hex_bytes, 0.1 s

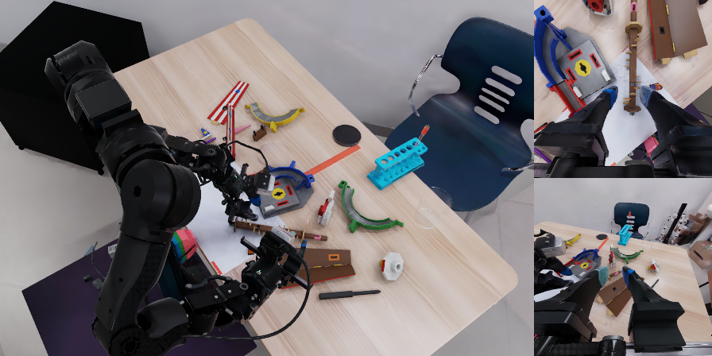R 73 889 468, 59 26 77, 79 -1 -61, 21. L -16 1017 610, 49 86 -10, -18 -2 -98, 34. Camera 1094, 1 82 57, 100 -1 0

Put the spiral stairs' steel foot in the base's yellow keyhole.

800800800800800800C49806813815800800800A1E
